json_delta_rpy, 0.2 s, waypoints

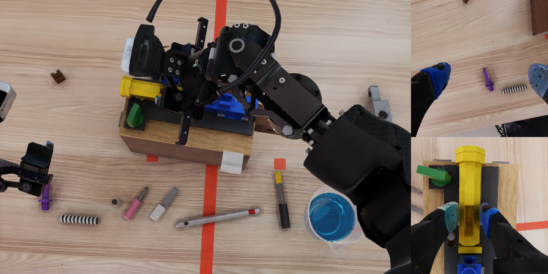R 354 74 162, 9 51 -86, 99 -11 4, 22. L 269 261 181, 48 -10 -87, -26 -97 -3, 82. Camera 128 1 819, 24 1 -97, 6 -100 0

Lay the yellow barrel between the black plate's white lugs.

{"right": {"position": {"x": -0.1, "y": -1.1, "z": -1.8}, "rotation": {"roll": -0.2, "pitch": 0.2, "yaw": -0.2}, "grip": 0.00}, "left": {"position": {"x": -0.2, "y": 0.1, "z": -0.1}}}
